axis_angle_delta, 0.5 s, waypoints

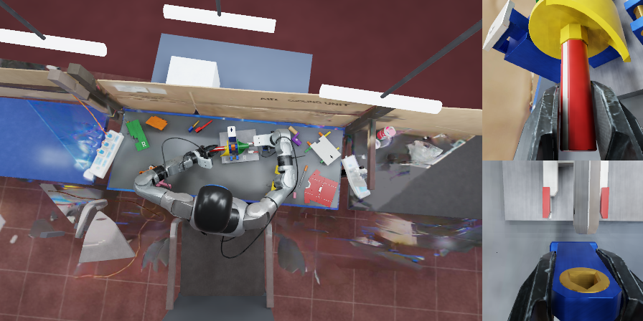R 328 -141 50, -9 35 -93, 97 25 0, 26. L 275 76 71, 57 -75 -34, -68 -18 -71, 19. Camera 55 -72 1270, 15 2 -99, 15 -99 0

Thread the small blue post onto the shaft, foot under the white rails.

right position: -0.2 1.0 -0.4; rotation: 0.21 0.25 0.94 0.4; gripper: 0.0
left position: 0.0 -0.1 0.0; rotation: -0.50 0.79 -0.36 0.6; gripper: 0.0
